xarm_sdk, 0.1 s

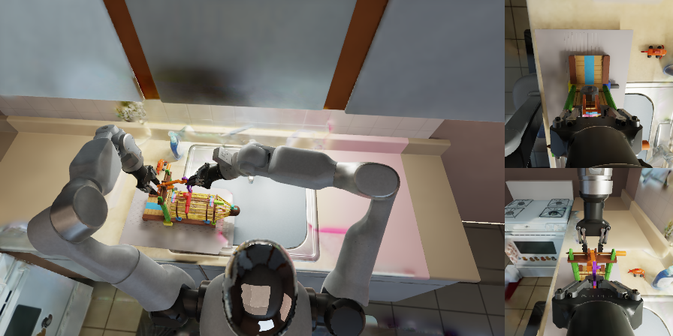R 389 269 308, 1 80 -60, 100 -1 0, 6. L 390 394 231, -1 -19 -98, 100 -1 -1, 34. Camera -95 11 1228, 52 3 -85, 6 -100 1
right.set_servo_cartesian([389.2, 268.7, 307.6, -179.8, -53.1, 89.3])
right.set_gripper_position(48)
left.set_servo_cartesian([389.6, 393.8, 231.0, -179.6, 10.9, 89.3])
left.set_gripper_position(283)

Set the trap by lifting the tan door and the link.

right.set_servo_cartesian([390.7, 276.0, 321.5, -179.8, -52.2, 89.3])
right.set_gripper_position(0)
left.set_servo_cartesian([391.0, 391.7, 245.0, -179.8, 10.8, 89.2])
left.set_gripper_position(0)
